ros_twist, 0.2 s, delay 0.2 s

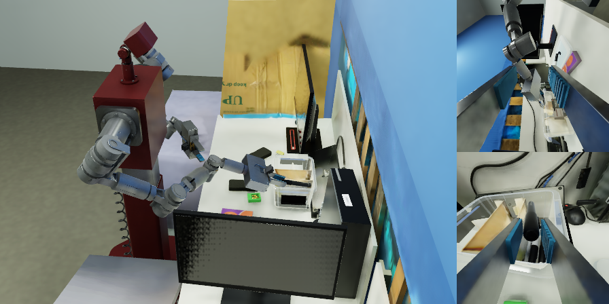R 557 42 130, 87 24 -44, 18 -97 -16, 23. L 223 122 181, 52 -85 0, 0 0 -100, 42. Camera 503 -1498 1314, -9 82 -56, 99 10 0

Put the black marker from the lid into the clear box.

right_twist: {linear: {x: 0.000, y: 0.009, z: -0.031}, angular: {x: -0.13, y: 0.55, z: -0.03}}
right_gripper: {position: 0.000}
left_twist: {linear: {x: 0.000, y: 0.000, z: 0.000}, angular: {x: 0.00, y: 0.00, z: 0.00}}
left_gripper: {position: 0.042}
